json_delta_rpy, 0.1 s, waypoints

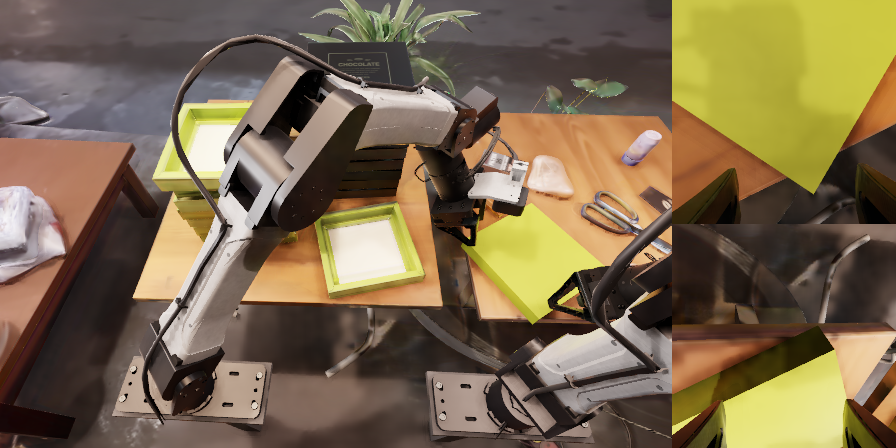R 138 -332 62, 18 33 -93, -22 93 29, 59. L 274 -211 57, -23 -52 -82, -92 39 1, 58. Camera -85 8 559, 58 4 -82, 5 -100 -1

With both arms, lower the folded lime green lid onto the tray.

{"right": {"position": {"x": 0.6, "y": -2.5, "z": -31.6}, "rotation": {"roll": 0.0, "pitch": 0.4, "yaw": 0.4}, "grip": 0.59}, "left": {"position": {"x": -0.3, "y": 2.4, "z": -43.6}, "rotation": {"roll": 0.5, "pitch": 0.0, "yaw": -0.5}}}
